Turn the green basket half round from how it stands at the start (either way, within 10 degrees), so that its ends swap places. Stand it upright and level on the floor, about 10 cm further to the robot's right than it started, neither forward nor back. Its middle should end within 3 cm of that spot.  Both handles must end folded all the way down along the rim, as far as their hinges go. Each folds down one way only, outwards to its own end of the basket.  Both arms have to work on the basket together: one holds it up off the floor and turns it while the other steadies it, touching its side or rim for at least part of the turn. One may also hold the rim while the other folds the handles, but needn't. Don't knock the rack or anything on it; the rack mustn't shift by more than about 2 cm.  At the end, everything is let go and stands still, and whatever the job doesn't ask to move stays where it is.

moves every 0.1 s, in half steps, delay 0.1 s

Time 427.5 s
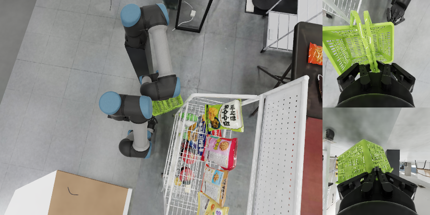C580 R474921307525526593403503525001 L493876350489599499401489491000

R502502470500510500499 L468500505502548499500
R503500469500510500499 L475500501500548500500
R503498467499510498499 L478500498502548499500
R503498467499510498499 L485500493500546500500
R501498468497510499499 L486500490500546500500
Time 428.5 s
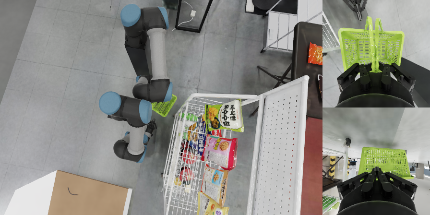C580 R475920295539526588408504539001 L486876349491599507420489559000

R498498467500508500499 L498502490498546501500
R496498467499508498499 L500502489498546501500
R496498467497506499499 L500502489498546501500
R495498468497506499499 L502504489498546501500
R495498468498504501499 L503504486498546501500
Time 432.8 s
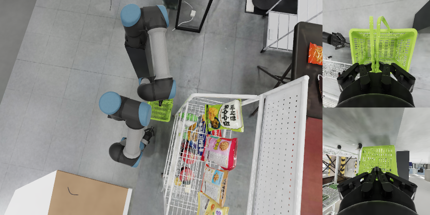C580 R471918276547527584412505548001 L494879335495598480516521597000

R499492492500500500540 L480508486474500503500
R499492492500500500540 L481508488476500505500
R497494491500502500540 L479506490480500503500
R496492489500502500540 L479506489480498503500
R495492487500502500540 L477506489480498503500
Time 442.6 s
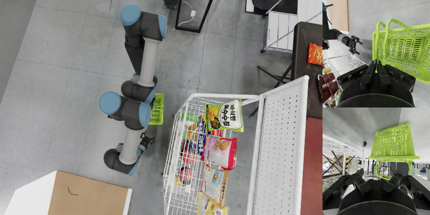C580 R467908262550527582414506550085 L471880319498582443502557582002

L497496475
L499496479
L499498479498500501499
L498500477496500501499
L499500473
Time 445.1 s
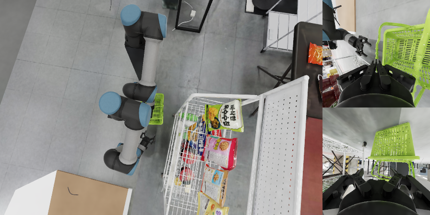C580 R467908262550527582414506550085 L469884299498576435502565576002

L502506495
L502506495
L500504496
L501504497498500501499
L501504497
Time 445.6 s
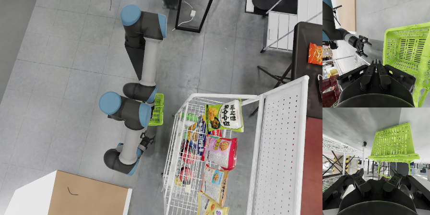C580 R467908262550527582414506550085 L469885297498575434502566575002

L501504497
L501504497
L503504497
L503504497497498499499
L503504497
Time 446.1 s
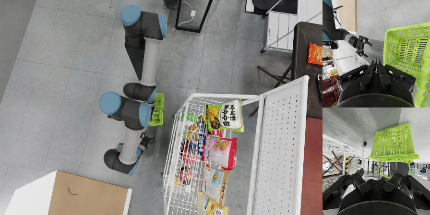C580 R467908262550527582414506550085 L469886296498575434502566575002

L501504497
L500504496
L501504497
hold
hold
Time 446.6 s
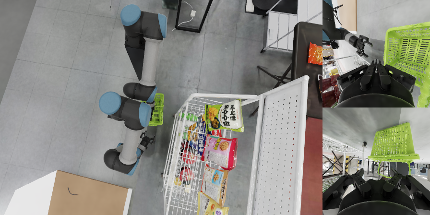C580 R467908262550527582414506550085 L469886295498574433502567574002

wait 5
L506498511502502506499
L509496520509506512499
L513492529512508515499
L512490527512508515499
L511492524509506512499
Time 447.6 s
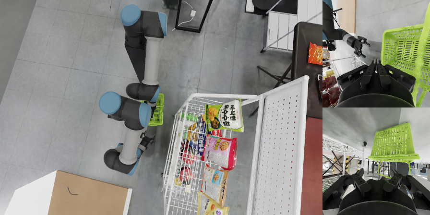C580 R467908262550527582414506550085 L471886300491577437500563578002

L510494522509504512499
L509494524510504511499
L512494527511504513499
L512494527511506513499
L512494527512506515499
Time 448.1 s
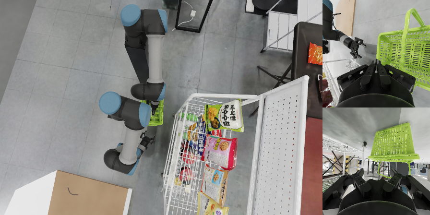C580 R467908262550527582414506550085 L473885306481581444497557582002

L506494517508504510499
L505496519509502507499
L504496522510502505499
L505496532515504507499
L505496530518504508499
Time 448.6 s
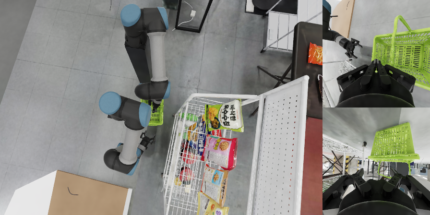C580 R467908262550527582414506550085 L475885312474584452496549587002

L504496528518504508499
L501494527515504505499
L500490528512504504499
L498490530514504503499
L499490526511504502499
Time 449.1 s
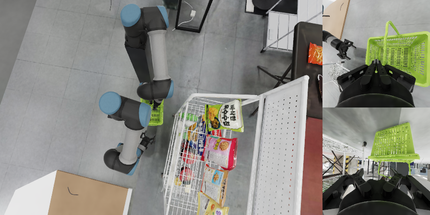C580 R467908262550527582414506550085 L475885319469587463497538592002

L499492526509504501499
L498492529506504500499
L497492531509504501499
L497492527509504501499
L499494526506504500540
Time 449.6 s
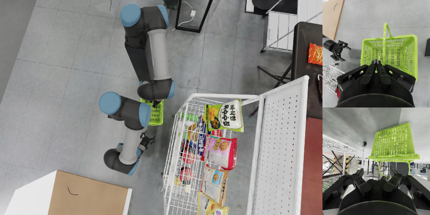C580 R467908262550527582414506550085 L475883326467590470499531595002

L500496528504504499540
L499498532504504499540
L500498534506504498540
L500500530506502498540
L500502530503502497540
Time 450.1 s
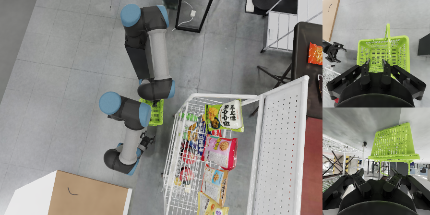C580 R467908262550527582414506550085 L475883333467591475503528596045

L498504530503502497534
L499506537502504495522
L498506535502504495510
L499506532
L497474537501506497500
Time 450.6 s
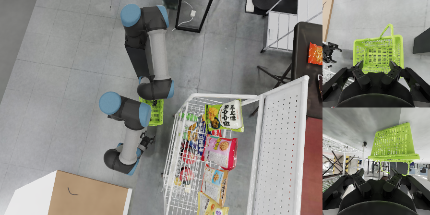C580 R467908262550527582414506550085 L475884340469592477505526596085

L498442546500508500500
L498406552504510499500
L500394551506510500500
L499396543508510499500
L498406535508510499500
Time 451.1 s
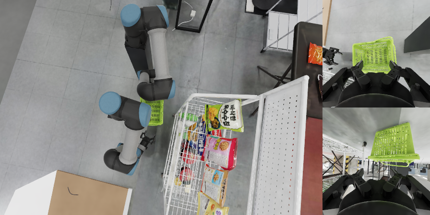C580 R467908262550527582414506550085 L475869350469593482511523597085

L500444517504506500500
L500472506
L501496497
hold
hold
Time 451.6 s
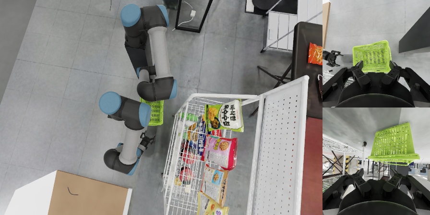C580 R467908262550527582414506550085 L475860354468594485515520597085

hold
hold
hold
hold
hold
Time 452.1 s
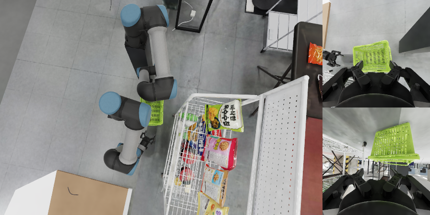C580 R467908262550527582414506550085 L475860353468593485515520597085

hold
hold
hold
hold
hold
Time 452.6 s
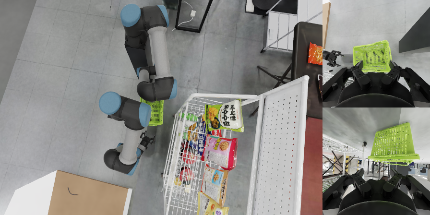C580 R467908262550527582414506550085 L475860353468593485515520597085

done
